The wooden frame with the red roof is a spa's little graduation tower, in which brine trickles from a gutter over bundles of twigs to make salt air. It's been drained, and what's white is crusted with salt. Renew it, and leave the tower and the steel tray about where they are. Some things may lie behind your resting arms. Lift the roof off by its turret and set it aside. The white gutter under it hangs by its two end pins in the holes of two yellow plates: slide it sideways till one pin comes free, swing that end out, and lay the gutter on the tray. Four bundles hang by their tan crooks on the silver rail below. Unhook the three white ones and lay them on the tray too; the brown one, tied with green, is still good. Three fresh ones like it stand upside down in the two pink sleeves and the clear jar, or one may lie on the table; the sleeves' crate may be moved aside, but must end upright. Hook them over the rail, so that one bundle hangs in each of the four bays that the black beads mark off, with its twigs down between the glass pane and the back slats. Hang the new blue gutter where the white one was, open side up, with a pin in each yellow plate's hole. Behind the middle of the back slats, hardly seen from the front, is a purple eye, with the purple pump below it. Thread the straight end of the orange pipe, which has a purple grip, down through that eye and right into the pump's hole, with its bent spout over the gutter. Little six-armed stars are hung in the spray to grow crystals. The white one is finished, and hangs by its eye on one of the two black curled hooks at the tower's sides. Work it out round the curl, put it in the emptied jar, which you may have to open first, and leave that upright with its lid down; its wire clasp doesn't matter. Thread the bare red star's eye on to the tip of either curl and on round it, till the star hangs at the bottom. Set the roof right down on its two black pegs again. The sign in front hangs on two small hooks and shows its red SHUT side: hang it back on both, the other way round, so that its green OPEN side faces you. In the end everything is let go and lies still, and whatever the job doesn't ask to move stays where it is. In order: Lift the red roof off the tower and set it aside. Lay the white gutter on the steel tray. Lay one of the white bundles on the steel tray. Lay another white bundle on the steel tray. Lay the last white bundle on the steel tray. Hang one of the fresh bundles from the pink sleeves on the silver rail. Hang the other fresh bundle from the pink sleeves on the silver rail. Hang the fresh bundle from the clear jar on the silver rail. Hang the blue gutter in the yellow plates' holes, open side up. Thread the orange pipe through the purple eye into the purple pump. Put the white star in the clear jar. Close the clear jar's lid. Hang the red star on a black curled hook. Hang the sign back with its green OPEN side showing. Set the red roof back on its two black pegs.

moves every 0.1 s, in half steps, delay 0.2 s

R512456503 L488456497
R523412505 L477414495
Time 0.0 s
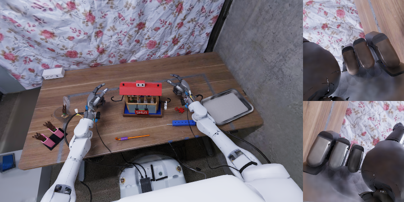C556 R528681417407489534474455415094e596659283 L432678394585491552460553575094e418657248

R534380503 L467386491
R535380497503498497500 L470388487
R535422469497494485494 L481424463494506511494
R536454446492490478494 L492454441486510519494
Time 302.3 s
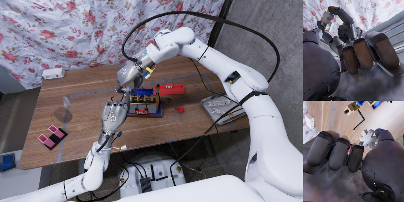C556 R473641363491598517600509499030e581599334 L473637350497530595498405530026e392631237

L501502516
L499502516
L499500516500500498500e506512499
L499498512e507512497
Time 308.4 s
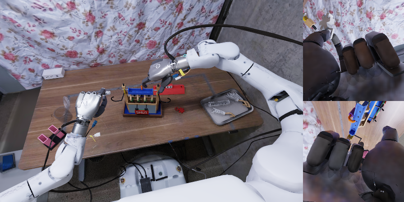C556 R503641368482598509589520460056e617602314 L443643358496560580485421559001e387611223

R536522502495514505500 L395510504478490495500e519520432
R536524504495514505500 L405506504484490497500
R541524507494518509500 L419514505482492496500
R555534510490522508500 L421516507480492496500
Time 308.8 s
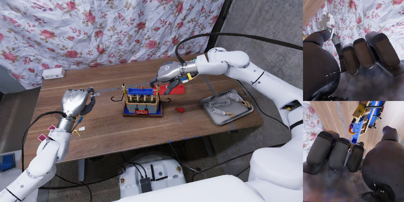C556 R511645370479597508582522448056e624603306 L427647359496572569479432570001e390613213

R536526504493514505500 L448508505488494497500e509524488
R532526503495514503500 L447508507490496498500e510528492
R536528504494520507500e521498460 L437514509485496495500
R550536507490524508500e524494454 L420514511482492496500
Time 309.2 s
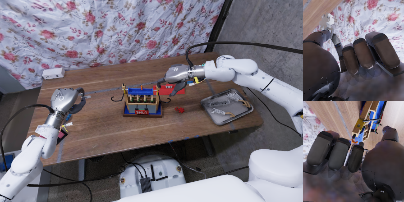C556 R519650372475597507574524437056e630601299 L416651359496580559475442577001e390614210

R533528501493514505500 L447504509490494498500
R530530502493514503500 L451506510490496498500e500514510
R532530505494518507500 L441518510485496495500e498514518
R544540505492522507500 L422518512483492494500
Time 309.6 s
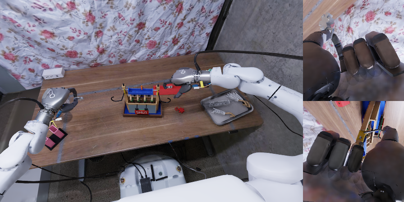C556 R527655373472596506564524427056e633601292 L405654360496587550472451583001e390615212

R529532498493514505500 L447508509488494497500
R530534502492516507500 L451510508488496497500
R533534507492520509500 L443522508484496497500e496510530
R540544506490524508500 L424526510482494496500e496514536
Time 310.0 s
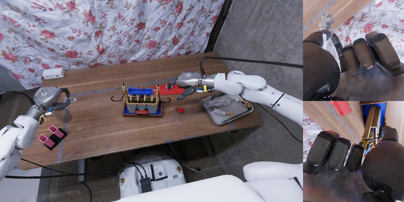C556 R532660374468595506555524420056e635603286 L394658362499591540467461586001e389615216

R527532500493516505500e504530470 L451508510491496496500
R525534499493516505500e504538470 L448508511490496498500
R525534505492520509500 L443520510485496495500e495508540
R532542505492522509500 L427530509480492496500e498520549
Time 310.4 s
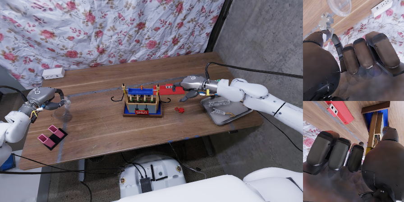C556 R538666376466594506543522412056e636607281 L383662363500595531464471589001e388616222

R522530501495514505500e499558465 L454510513491494496500
R520532500494516507500e494574460 L456508513493496496500
R517528506493522513500 L446526511487496495500e503520554
R523538505492524510500 L430536510482494496500e506526569
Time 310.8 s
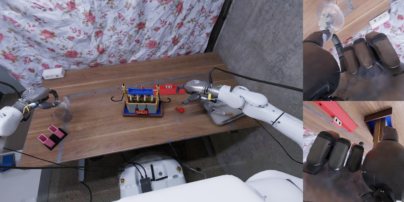C556 R543673377463592507531520407056e636616274 L373667364502598520461482590001e388618230

R515526499495514505500e490548471 L460512516493496494500
R516536499494518507500e485556464 L472520514497496497500
R521544507491528514500 L474548509495498497500
R518540502492522510500 L481544504495498497500
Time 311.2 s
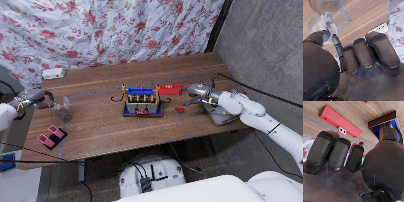C556 R547679378459591509517517403056e634625268 L363673365503599512458491590001e388621239

R517548498492522509500 L492514507
R520558502490530510500 L497494505
R521570498487530512500
R513560497489526512500
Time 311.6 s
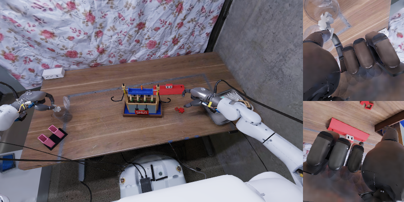C556 R552689380455589512496511401056e632633263 L361679365504600509458494590001e389622243

R513548499492522509500e475542474
R507530497495512505500e483528482
R504524499497510505500
R510524502497512505500
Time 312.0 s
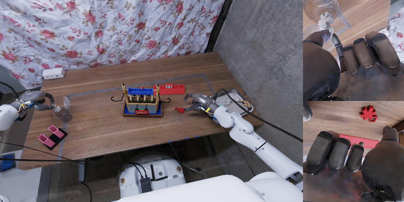C556 R554698379452587514482505402056e628640258 L361679365504600509458494590001e389622243

R508526500495512505500
R506520501495510503500
R505516503497508503500
R503514503499508504500
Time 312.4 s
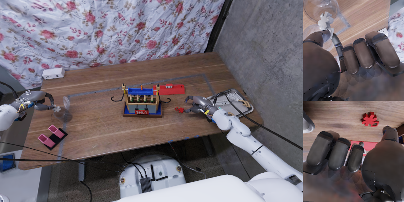C556 R556702379451586515475502403056e626643257 L361679365504600509458494590001e389622243

R506516501497508503500 Le503510503
R506518501497508503500 Le503510503
R505510503
R504506501
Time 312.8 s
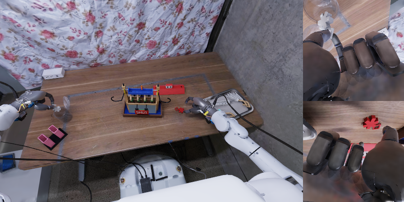C556 R556705380450585516470500405056e625644256 L361679366504599509458493590001e389623244

L499504496
L500504498
hold
hold
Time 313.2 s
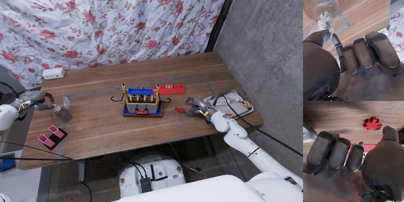C556 R556705380450585516469500405056e624645256 L361679366504599509458493590001e389623244

hold
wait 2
L500518500
L500534500
L500536498
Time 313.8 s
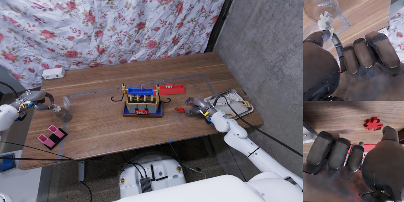C556 R557705380449585517469500405056e624645256 L361680365504600509458493590001e390624244

L500518500
L500512502
L499512504
L500516502
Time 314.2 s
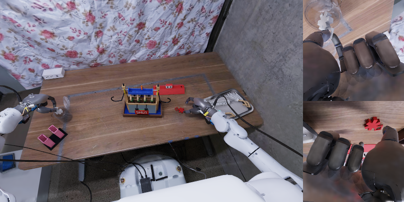C556 R557705380449585517469500405056e624645256 L361686365504600509457494590001e390626245

L500514502
L500512502
L500512502
L500510502
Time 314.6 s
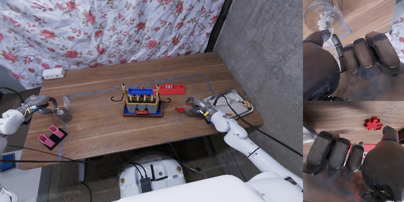C556 R557705380449585517469500405056e624645256 L361689365504600509457494590001e391626246

L502506502
hold
hold
hold
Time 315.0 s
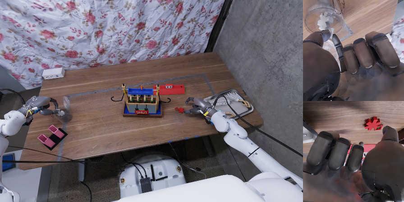C556 R557705380449585517469500405056e624645256 L361691365504600509458494590001e391627246

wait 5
L498504500
L498512500
L500512500
L502512500
L502512500
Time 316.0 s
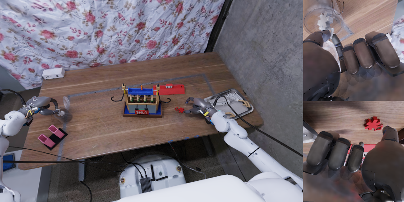C556 R557705380449585517469500405056e624645256 L360693365504600509457494590001e392627247

L502512498
L500512498
L500514500
L500512500
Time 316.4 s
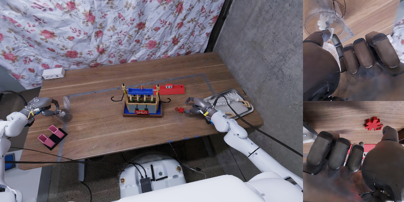C556 R557705380449585517469500405056e624645256 L361695365504599509458493590001e392628248

L502512500
L500514500
L502512500
L500506500
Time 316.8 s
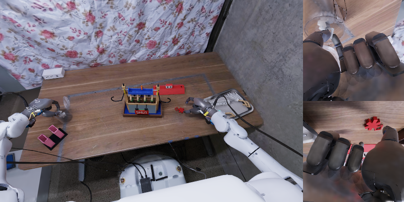C556 R557705380449585517469500405056e624645256 L360697365504600509458493590001e392629248

hold
hold
hold
hold
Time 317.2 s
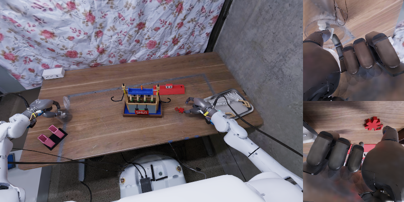C556 R557705380449585517469500405056e624645256 L360698365504600509457494590001e393629249

L502500500500500500518
L502500500500500500518
L500500500500500500511
hold
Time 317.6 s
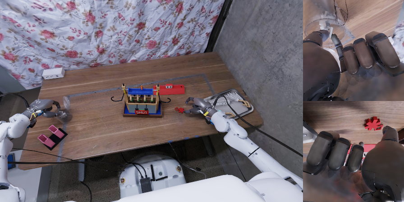C556 R557705380449585517469500405056e624645256 L361698366504599509458493590015e393629249

hold
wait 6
L500472498
L500444498
L498426502500498502500
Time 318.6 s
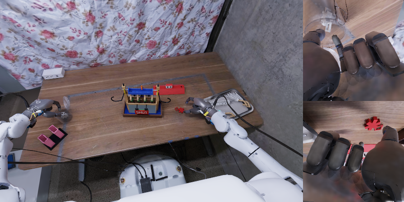C556 R557705380449585517469500405056e624645256 L361697365505600509458494590016e392628248

L497424503497498503500
L504436517490498516500
L507444532484496527500
L521446543482496529496
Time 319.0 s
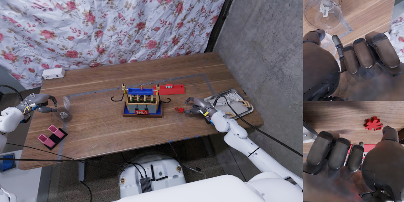C556 R557705380449585517469500405056e624645256 L360684366500600505455496589016e390625246

L523446546482496529500
L524448548483496529500
L526450551483496529500
L526452549482496529500
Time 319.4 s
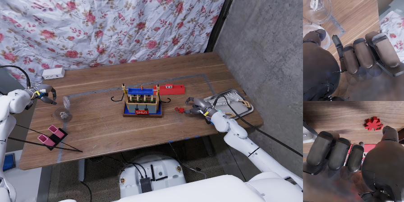C556 R557705380449585517469500405056e624645256 L362676373478597488452500588014e391622253

L528452549482496527500
L526456549484494527495
L525462546483494529495
L526470540482494529500
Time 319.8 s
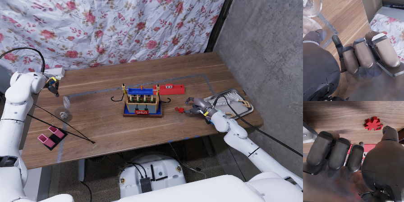C556 R557705380449585517469500405056e624645256 L365668381459587473448501585009e395621267

L527474536480496526500
L524482532480494526500
L522488529480494528500
L526502524480494528495
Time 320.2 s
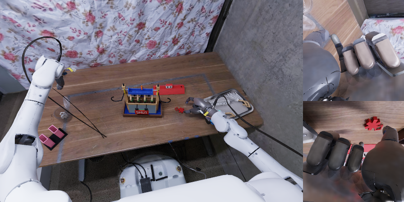C556 R557705380449585517469500405057e624645256 L369664387444572459443502582006e403618283

L525510518480494528495e556478563
L525528507478494528500e560486556
L520536500479494532500
L523554491482494527500
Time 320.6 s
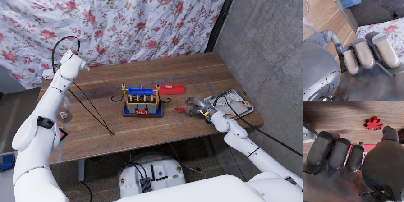C556 R557705380449585517469500405057e624645256 L373666391433552447439502579000e414615295

L523566480483494521500
L516566475487494514500
L511560476490496508500
L506548481494498507500
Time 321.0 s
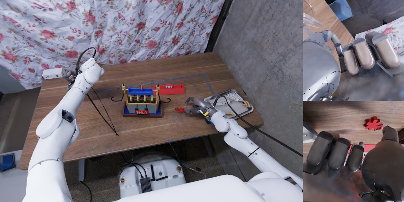C556 R557705380449585517469500405057e624645256 L377677388428535440436500577000e426617301

L504528489497500505500
L504524489497500503500
L504522491497498503500
L504526489
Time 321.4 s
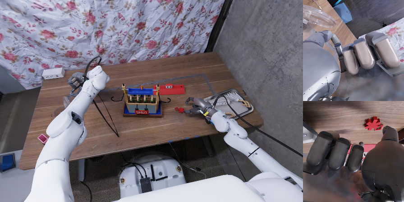C556 R557705380449585517469500405057e624645256 L378683386427531439435500576000e431621302

L504522491497498503500
L502518492
L504516493497500503500
L501514494
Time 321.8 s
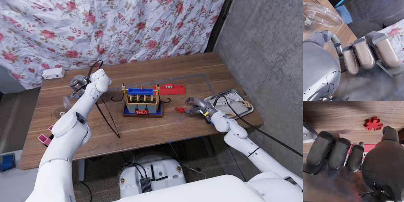C556 R557705380449585517469500405057e624645256 L379687384427528437435500576000e433622302

L504518493
L501512494
L501506496e511496504
Le511494506
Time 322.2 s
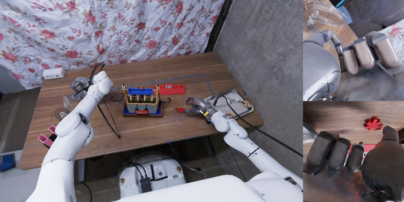C556 R557705380449585517469500405057e624645256 L380690383427527437435500576000e435622303

L495494503e511494506
L495494503e511496506
Le511498504
Le511498504
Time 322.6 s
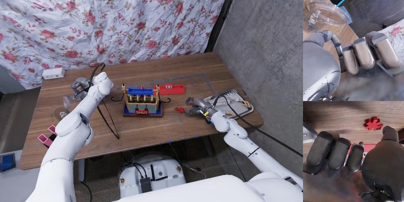C556 R557705380449585517469500405057e624645256 L379690383427526437435500576000e435622303

L500504498e509498504
L500504498e509498504
Le509498504
Le509498504
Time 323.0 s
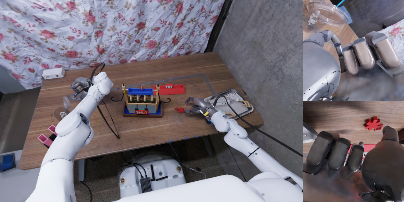C556 R557705380449585517469500405057e624645256 L380690383427526437435500576000e435622303

Le509498504
Le509498504
Le509498504
Le509498504
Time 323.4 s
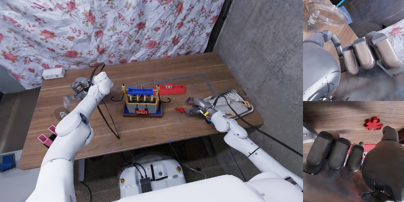C556 R557705380449585517469500405057e624645256 L380690383427527437435500576000e433623302

L490494490503500497500e459506481
L480486479506498491500e420510462
L471482473511498488500
L474480476513500486500
L477482475513502486500
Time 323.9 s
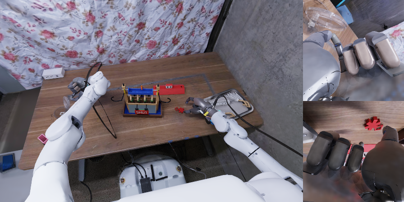C556 R557705380449585517469500405057e624645256 L376687380429533438434500575000e424623297

L477482475514500485500
L473486472514500483500
L471488471516500485500
L470494469516500485500
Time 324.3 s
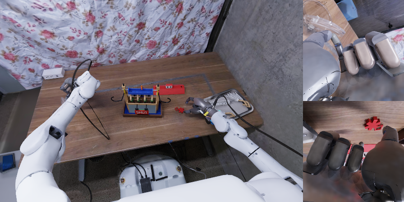C556 R557705380449585517469500405057e624645256 L372684375433546442435500576000e410624286

L470502469514500485500
L468506469514498485500
L470508469514498485500e458486446
L469514471514500485500e463484445
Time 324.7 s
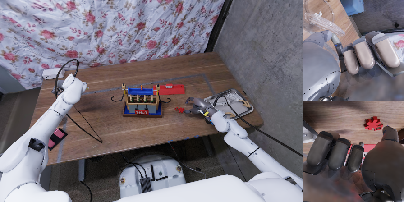C556 R557705380449585517469500405057e624645256 L367684370439559447435500576000e400623275

L469516473513500486500
L475522472511498488500
L480520477508498490500
L483518482508500491500
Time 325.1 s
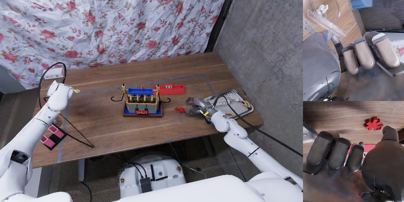C556 R557705380449585517469500405057e624645256 L362687366446571454434500576000e394621266

L488510487505500495500
L492510488503498497500
L495512493503500495500
L494512490505500495500
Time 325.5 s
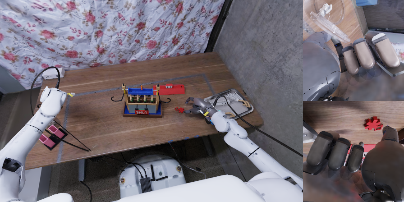C556 R557705380449585517469500405057e624645256 L360690363450575457434500575000e392621260

L490512490505500495500
L492514490505500495500
L492512488
L497510487
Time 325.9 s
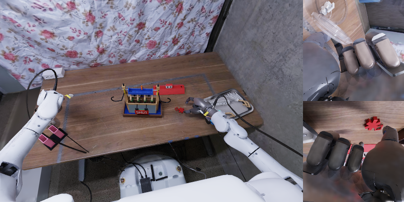C556 R557705380449585517469500405057e624645256 L359691363453579461435499576000e391621258

L500510490
L500510492
L500508492
L500508492
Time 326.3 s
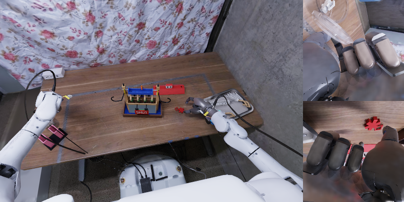C556 R557705380449585517469500405057e624645256 L358691363453579461435498576000e391621257

L500508492
L500508492
L500508492
L500508492
L499506494
L499506496500498498500
L500500500500500500500
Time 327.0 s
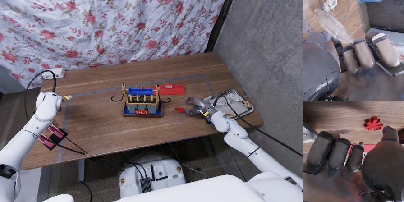C556 R557705380449585517469500405057e624645256 L358692362453579460435499576000e391621257

L500500500
hold
L500496502
L500496502
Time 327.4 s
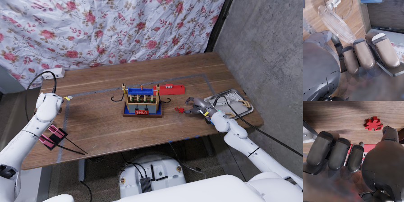C556 R557705380449585517469500405057e624645256 L359693361454579460435500576000e391621257

L515482514
L531466527
L530438549514494501514
L517416563523486505507
L503418554529480506500
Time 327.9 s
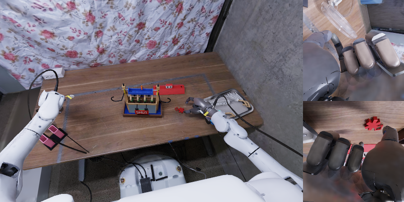C556 R557705380449585517469500405057e624645256 L362689364454579460433499574003e392622259

L502430546533480507500
L500446531533480509508
L503460523531480507508
L505470515529478506508
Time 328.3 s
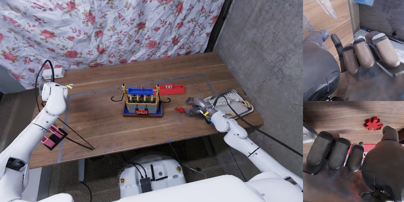C556 R557705380449585517469500405057e624645256 L361675372454584470423479560007e394624263

L506474511529478506506
L506480510529480506507
L503482505529478506505
L503486503529478506507
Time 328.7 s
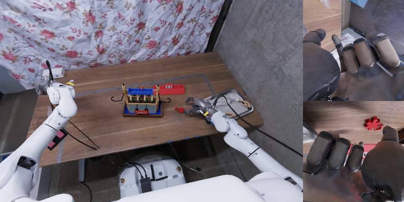C556 R557705380449585517469500405057e624645256 L361669374453586481417463541017e398629266

L504488501531478507506
L503492497531478507507
L503496495529478506505
L504500493529478506507e561552519
